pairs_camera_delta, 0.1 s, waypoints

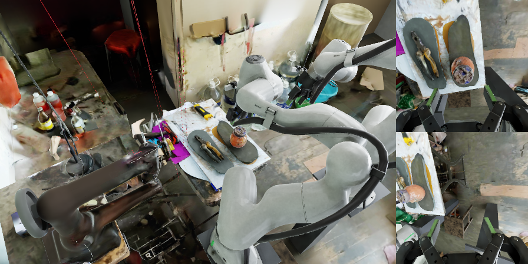R 457 -133 1378, -39 68 62, 80 -8 59, 90. L 192 -48 1285, -3 62 78, 89 -33 30, 90. Camera 1173, 1 -62 -78

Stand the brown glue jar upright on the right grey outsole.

R: position x=+0 y=+0 z=+0 rotation rx=-0.3 ry=+0.1 rz=-0.2 grip=+1 | L: position x=+4 y=+0 z=-1 rotation rx=-1.2 ry=-1.5 rz=-0.3 grip=+1
